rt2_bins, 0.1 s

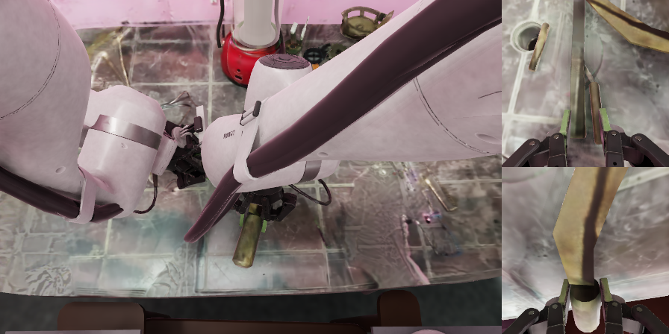R 270 -17 35, -38 11 -92, -28 -96 0, 39. L 398 79 19, 10 -58 -81, -99 -16 0, 36. Camera 73 1 715, 42 -2 -91, -1 -100 1

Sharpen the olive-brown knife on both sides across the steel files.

0 129 128 138 135 125 131 254 128 128 128 128 128 128 235
